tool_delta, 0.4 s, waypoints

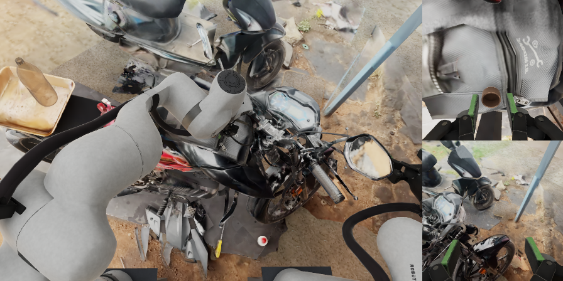R 511 709 282, 1 51 86, 100 -4 0, 91. L 31 910 427, -9 99 9, 93 12 -35, 43. Camera 1928, 2 92 40, 100 -2 0

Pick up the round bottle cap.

L501498510500502500501
